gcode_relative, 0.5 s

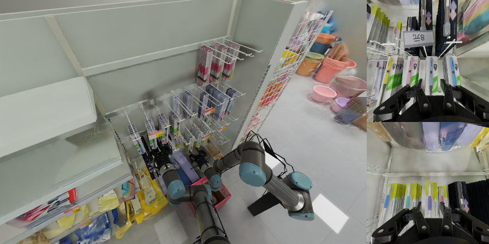R 560 57 678, 98 -6 -18, 6 100 -1, 58. L 564 333 947, 98 -6 -17, 6 100 0, 56. Camera 70 433 1690, 58 -34 -74, -50 -86 0

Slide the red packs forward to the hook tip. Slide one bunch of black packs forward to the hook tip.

T1 G91 G1 X-6.9 Y-23.6 Z-0.6 A0.2 B-0.1 C0.7 S47.5
T2 G91 G1 X-20.6 Y-6.5 Z-16.1 A0.0 B0.0 C0.0 S56.4
